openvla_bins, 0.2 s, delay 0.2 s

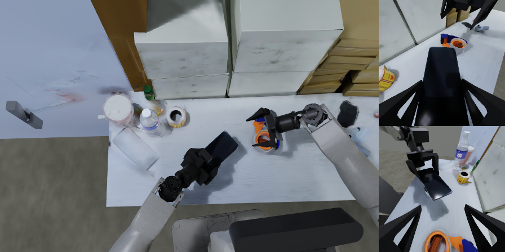R 221 22 1123, -86 28 43, -18 -95 25, 89. L 72 117 1152, 63 -39 67, 68 69 -24, 81. Camera 1253, 0 -27 -96

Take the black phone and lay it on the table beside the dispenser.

119 129 127 128 122 100 253 129 127 128 129 129 129 115
